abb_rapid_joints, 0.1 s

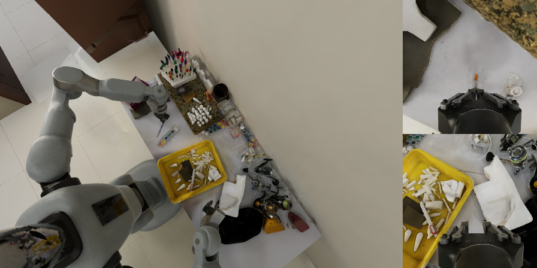R joints 34 15 -93 130 122 -42 45, 359 -250 162, 29 10 -95, 34 -94 0, 29. L joints 12 -26 54 -91 -167 29 -70, 366 306 21, -19 -12 -98, 52 -85 0, 4. Camera 409 -52 1141, 10 14 -99, 83 -56 0
T_ROB_R: MoveAbsJ [34.5,14.7,-92.7,129.7,122.2,-41.6,44.8], vmax, fine, tool0;
T_ROB_R: g_MoveTo 29.0;
T_ROB_L: MoveAbsJ [11.6,-26.2,53.8,-90.7,-166.6,28.8,-70.2], vmax, fine, tool0;
T_ROB_L: g_MoveTo 4.2;

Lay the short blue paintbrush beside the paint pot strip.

T_ROB_R: g_MoveTo 29.6;
T_ROB_L: MoveAbsJ [17.4,-27.5,46.2,-88.3,-166.6,31.0,-73.1], vmax, fine, tool0;
T_ROB_L: g_MoveTo 0.0;
